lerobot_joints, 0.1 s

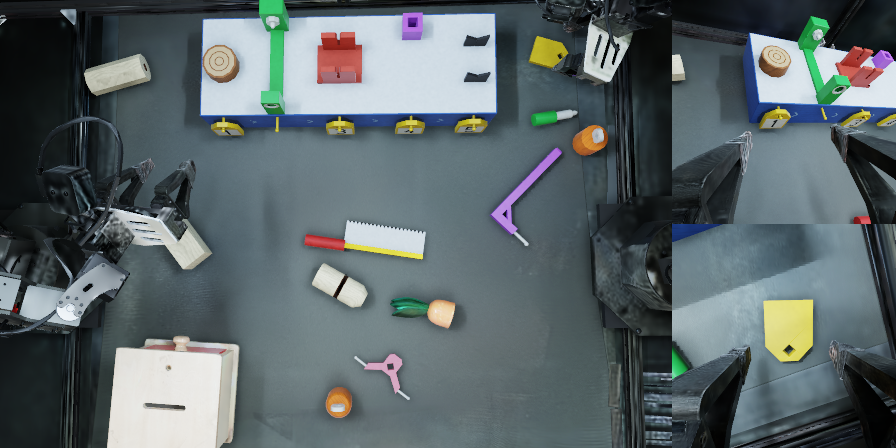R joints -78 6 35 27 41 -79, 329 -336 35, 10 33 -94, 95 -31 0, 60. L joints -16 -24 57 69 71 -145, 131 226 168, 83 -30 -46, -13 -92 37, 61. Camera -5 -37 868, 8 6 -99, 0 -100 -6
{"right_j1.pos": -78.2, "right_j2.pos": 5.6, "right_j3.pos": 35.5, "right_j4.pos": 27.2, "right_j5.pos": 41.1, "right_j6.pos": -78.7, "right_grip.pos": 99, "left_j1.pos": -15.9, "left_j2.pos": -23.8, "left_j3.pos": 57.1, "left_j4.pos": 68.7, "left_j5.pos": 71.3, "left_j6.pos": -145.4, "left_grip.pos": 99}

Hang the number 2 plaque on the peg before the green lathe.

{"right_j1.pos": -77.1, "right_j2.pos": 8.5, "right_j3.pos": 36.5, "right_j4.pos": 28.7, "right_j5.pos": 37.9, "right_j6.pos": -79.7, "right_grip.pos": 100, "left_j1.pos": -15.9, "left_j2.pos": -23.8, "left_j3.pos": 57.1, "left_j4.pos": 68.7, "left_j5.pos": 71.3, "left_j6.pos": -145.4, "left_grip.pos": 100}
